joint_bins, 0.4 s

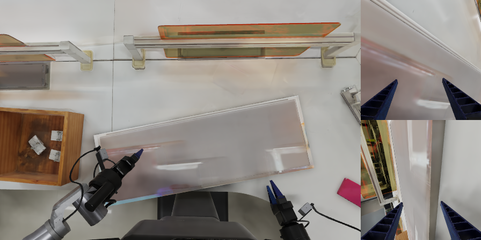R joints 58 -36 4 -97 10 -40 30, 89 -335 66, 85 18 -50, -49 -10 -86, 71. L joints 28 72 -24 -138 18 32 -10, 212 225 89, 49 -31 -81, 50 -67 56, 85. Camera 304 3 1011, 6 4 -100, 0 -100 -4

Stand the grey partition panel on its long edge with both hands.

128 128 128 128 128 128 128 178 220 73 159 141 82 53 123 213
